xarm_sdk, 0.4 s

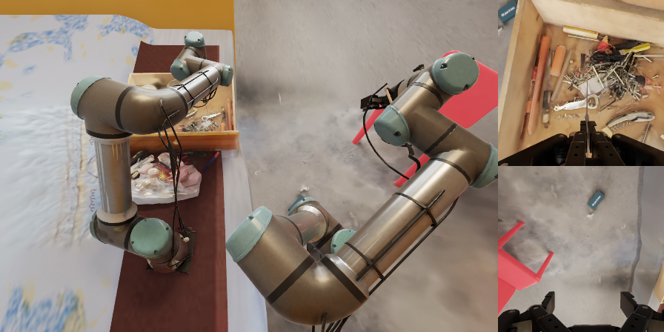R 373 -368 447, 51 -2 -86, 0 100 -3, 88. L 691 253 119, 0 0 -100, -30 95 0, 5. Camera -199 13 1032, 51 1 -86, 5 -100 2
right.set_servo_cartesian([373.4, -367.8, 447.0, -178.0, 30.9, -179.0])
right.set_gripper_position(850)
left.set_servo_cartesian([691.1, 252.7, 118.5, 179.8, 0.1, -162.4])
left.set_gripper_position(50)

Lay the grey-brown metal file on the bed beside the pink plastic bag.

left.set_servo_cartesian([547.2, 210.5, 188.0, 179.8, 0.1, -172.8])
left.set_gripper_position(0)
